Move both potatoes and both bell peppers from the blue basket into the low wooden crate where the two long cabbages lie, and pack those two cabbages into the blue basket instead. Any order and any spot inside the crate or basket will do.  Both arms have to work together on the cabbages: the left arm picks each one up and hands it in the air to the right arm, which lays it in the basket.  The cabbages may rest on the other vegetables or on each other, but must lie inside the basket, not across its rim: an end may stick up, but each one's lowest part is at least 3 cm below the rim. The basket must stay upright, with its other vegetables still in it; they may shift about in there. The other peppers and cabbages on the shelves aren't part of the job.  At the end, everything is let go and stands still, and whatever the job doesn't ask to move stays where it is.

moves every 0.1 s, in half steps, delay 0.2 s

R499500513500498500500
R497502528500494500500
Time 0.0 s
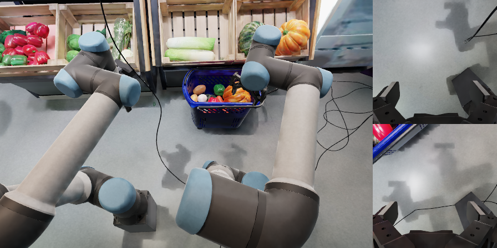C557 R553664387499600502579502438085 L429664380500600501579500438085

R495504566500486500500
R492506593500480500500
R488506622498472499500
R486508632498470499500
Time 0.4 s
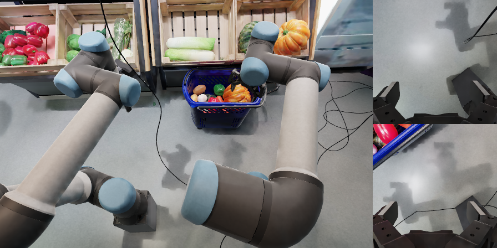C557 R552664400499600503584502446085 L429664380500600501579500438085

R487508641498468499500
R488508640500468500500
R487508641498468501500
R487510641498468501500
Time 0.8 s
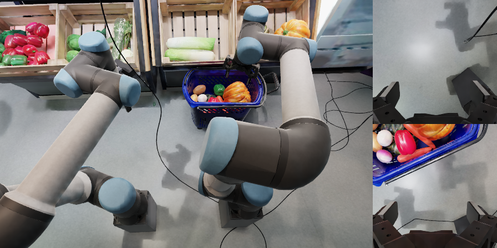C557 R550665423499600502592501461085 L429664380500600501579500438085

R487510641498470499500
R487510641499468498500
R486510639498468499500
R486512639498468499500
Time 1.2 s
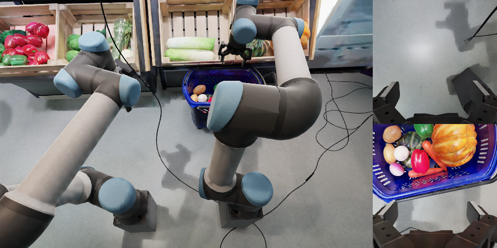C557 R548666449500600501598501480085 L429664380500600501579500438085

R487512626498472499500
R488512617498474501500
R493510581498482501500
R494508555498488501500
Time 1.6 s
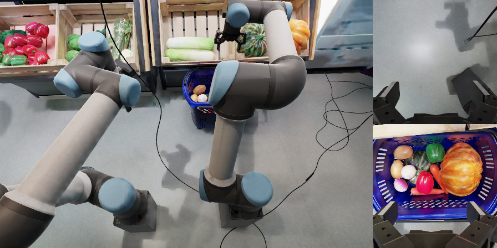C557 R546667473500600501600500499085 L429664380500600501579500438085

R497506519
R498506507
R497506497
R498504499
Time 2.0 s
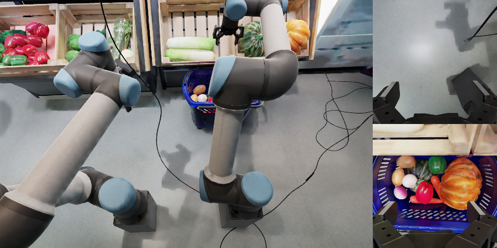C557 R546667481500600501600500504085 L429664380500600501579500438085

R499504498
R499504498
R499504498
R499504498
R499504498
R499504498
R499504498
R499504498
R499504498
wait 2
R498514499501496498500
R497526497503494495500
R495558495509488489500
R494578493515486486500
